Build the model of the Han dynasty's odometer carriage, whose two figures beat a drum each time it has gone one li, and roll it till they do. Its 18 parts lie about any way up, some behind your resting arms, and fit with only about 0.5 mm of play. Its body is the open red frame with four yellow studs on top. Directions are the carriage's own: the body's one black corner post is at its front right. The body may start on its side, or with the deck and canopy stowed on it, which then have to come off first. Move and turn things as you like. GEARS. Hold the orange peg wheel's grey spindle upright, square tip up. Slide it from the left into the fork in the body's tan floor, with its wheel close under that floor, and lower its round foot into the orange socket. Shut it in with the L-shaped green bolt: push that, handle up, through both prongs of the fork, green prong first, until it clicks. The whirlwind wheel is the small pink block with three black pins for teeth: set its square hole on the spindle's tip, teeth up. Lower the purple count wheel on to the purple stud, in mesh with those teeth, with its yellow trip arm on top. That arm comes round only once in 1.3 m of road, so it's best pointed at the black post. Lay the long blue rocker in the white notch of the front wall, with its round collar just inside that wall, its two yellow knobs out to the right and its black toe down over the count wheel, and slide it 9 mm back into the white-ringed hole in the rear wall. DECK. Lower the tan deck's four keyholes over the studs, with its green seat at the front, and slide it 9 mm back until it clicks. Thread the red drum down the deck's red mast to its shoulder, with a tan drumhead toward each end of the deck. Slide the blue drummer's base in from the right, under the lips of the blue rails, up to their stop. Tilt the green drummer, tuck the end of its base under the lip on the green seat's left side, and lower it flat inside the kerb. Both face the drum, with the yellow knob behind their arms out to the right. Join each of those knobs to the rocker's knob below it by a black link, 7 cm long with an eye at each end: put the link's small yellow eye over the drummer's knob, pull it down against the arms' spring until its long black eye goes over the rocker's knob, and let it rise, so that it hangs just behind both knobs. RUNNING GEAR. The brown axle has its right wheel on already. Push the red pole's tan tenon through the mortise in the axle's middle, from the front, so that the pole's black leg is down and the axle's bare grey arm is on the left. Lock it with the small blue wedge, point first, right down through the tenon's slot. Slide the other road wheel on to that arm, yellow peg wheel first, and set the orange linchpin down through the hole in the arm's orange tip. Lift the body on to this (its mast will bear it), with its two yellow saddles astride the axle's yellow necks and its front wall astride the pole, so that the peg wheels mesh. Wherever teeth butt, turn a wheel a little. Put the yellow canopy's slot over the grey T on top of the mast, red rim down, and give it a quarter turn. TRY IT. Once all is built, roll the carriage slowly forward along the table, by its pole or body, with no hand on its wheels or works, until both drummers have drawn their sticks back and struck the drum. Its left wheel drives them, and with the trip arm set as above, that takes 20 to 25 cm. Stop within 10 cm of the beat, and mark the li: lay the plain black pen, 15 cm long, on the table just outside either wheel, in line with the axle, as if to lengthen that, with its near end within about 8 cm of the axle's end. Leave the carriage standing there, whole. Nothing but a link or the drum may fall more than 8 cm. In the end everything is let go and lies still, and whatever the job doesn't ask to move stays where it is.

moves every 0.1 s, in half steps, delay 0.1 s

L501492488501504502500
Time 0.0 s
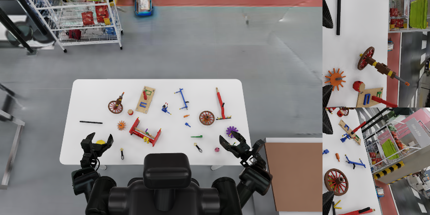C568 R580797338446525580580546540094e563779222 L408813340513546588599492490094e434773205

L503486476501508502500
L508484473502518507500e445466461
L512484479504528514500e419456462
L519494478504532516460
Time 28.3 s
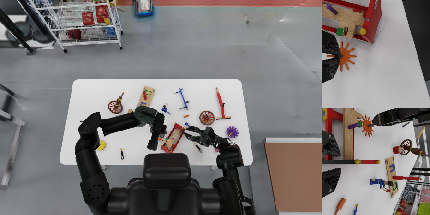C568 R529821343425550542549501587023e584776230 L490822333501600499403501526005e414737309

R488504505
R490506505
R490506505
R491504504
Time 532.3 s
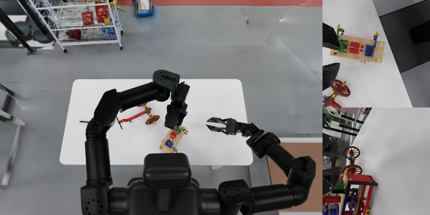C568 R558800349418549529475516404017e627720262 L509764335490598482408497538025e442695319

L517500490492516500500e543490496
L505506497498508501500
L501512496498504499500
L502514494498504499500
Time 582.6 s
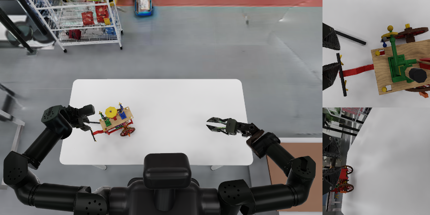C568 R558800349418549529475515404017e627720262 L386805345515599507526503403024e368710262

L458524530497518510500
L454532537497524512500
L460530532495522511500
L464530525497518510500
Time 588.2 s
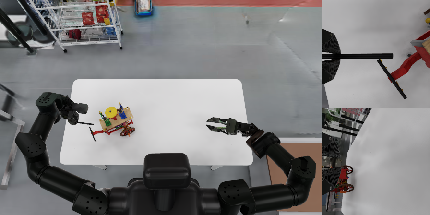C568 R558800349418549529475515404017e627720262 L364807349499599488484488402009e374711278

L505440431510526495492e463508390
L518454443510524493492
L522468446508524494492
L531480449507524496492
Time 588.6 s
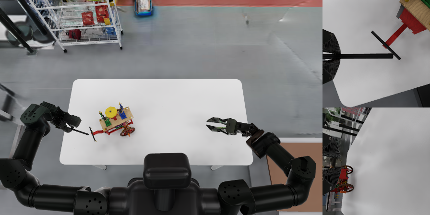C568 R558800349418549529475515404017e627720262 L365797335501600494467495406009e367711257

L547488451510526495492
L548492456507524496492
L550502464507520496492
L561508470507522496492
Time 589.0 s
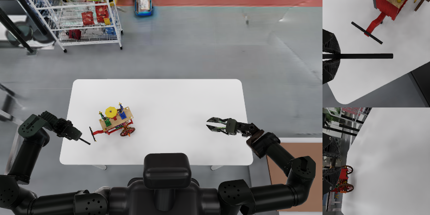C568 R558800349418549529475515404017e627720262 L373795325504600499452501412009e366713244

L566514467507522496492
L568520472506520495492
L569524476503520497492
L570524481505518497492
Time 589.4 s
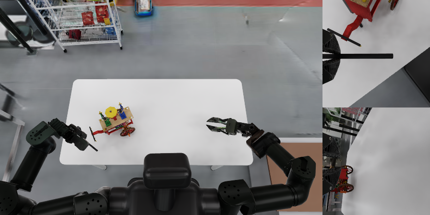C568 R558800349418549529475515404017e627720262 L386797320506600504439507421009e366714238

L569526484505516497492e500490500
L569528484503516497492e498486508
L568528488503516497492
L567530490503514497492
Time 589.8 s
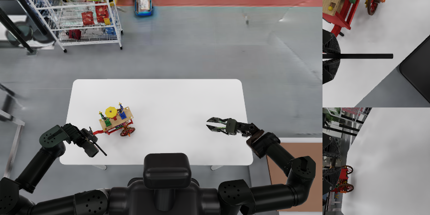C568 R558800349418549529475515404017e627720262 L402803318510599507430512430009e366713239

L569532491502514499492
L569532491502514499492
L571532493503514497492
L568534497503514497492
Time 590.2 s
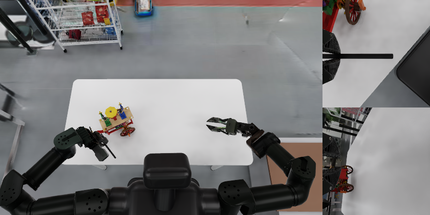C568 R558800349418549529475515404017e627720262 L414808317511599509425515436009e366713243

L568534497501514498492
L568536497501512498492
L567536498502512499492
L566536496502512499492
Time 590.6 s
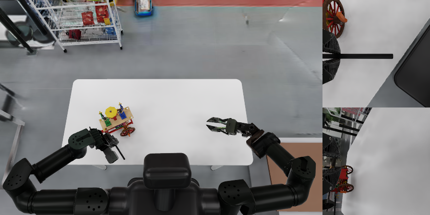C568 R558800349418549529475515404017e627720262 L429815318514598511419518444009e367714255

L565538498501512498492
L563540499501512498492
L560540503502510499492
L558542502502510499492e521534550
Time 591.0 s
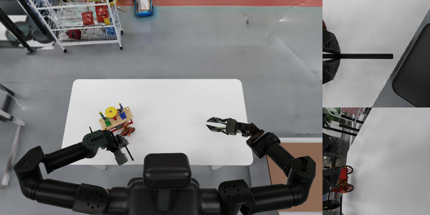C568 R558800349418549529475515404017e627720262 L440822319516598512416520450009e369717266

L558546502501512498492e524540548
L535532502501508498492
L520526504
L515530504
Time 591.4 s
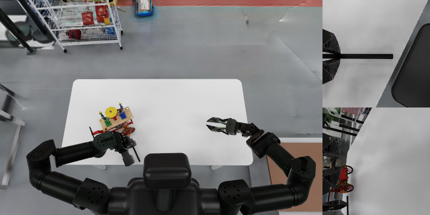C568 R558800349418549529475515404017e627720262 L450829320518598512413521456009e373722274

L513528499
L503520497
L498516499
L498514499
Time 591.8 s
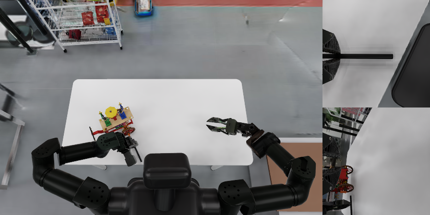C568 R558800349418549529475515404017e627720262 L452833320518598512413522456009e375725277

L498512499
L498510499
L500510500
L499508498
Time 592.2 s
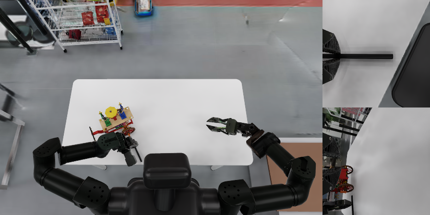C568 R558800349418549529475515404017e627720262 L452835320518598512413521456009e375725277

L499506498
L499504498
L499504498500500500514
L499504498500500500511
L499504498500500500508
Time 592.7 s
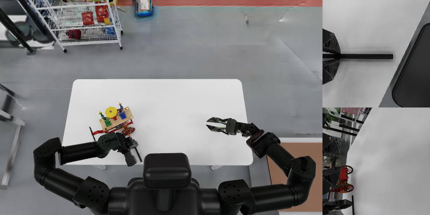C568 R558800349418549529475515404017e627720262 L452835320518598512413522456013e376725278

hold
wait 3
L498494499
L496486499
L497476497
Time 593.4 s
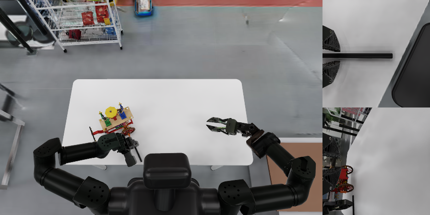C568 R558800349418549529475515404017e627720262 L451835320518598513413522456018e375725277

L497472497
L498470499
L496468499
L496462499
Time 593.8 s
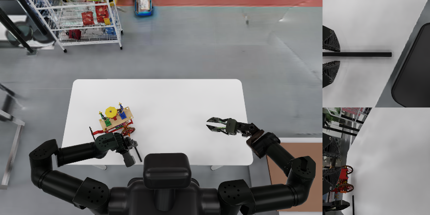C568 R558800349418549529475515404017e627720262 L450830319518598512413521456018e373723274

L496460499
L498458499
L496456499
L495452496
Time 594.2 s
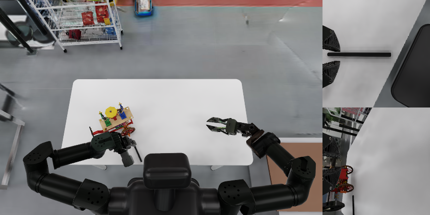C568 R558800349418549529475515404017e627720262 L449823318518598512413521456018e372720271

L494450498
L498468499
L501486502
L502496501
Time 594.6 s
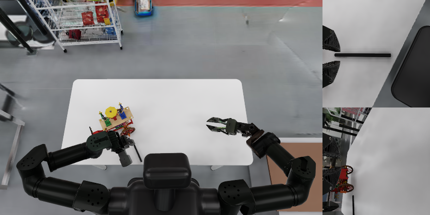C568 R558800349418549529475515404017e627720262 L448817317518598513413522456018e370718267

hold
hold
hold
hold
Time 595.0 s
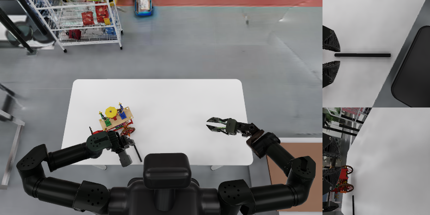C568 R558800349418549529475515404017e627720262 L448816317518598513413522456018e370718267

hold
hold
hold
hold
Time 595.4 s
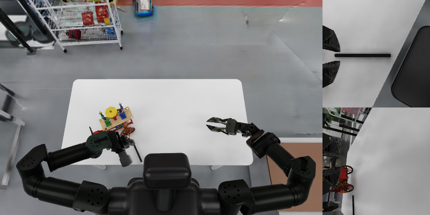C568 R558800349418549529475515404017e627720262 L448816318518598513413522456018e370718267

hold
hold
hold
hold
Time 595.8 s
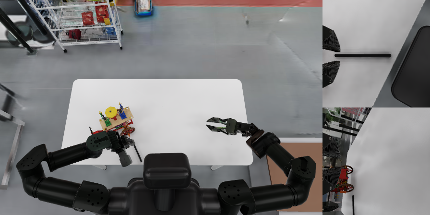C568 R558800349418549529475515404017e627720262 L448816318518598513413522456018e370718267

done
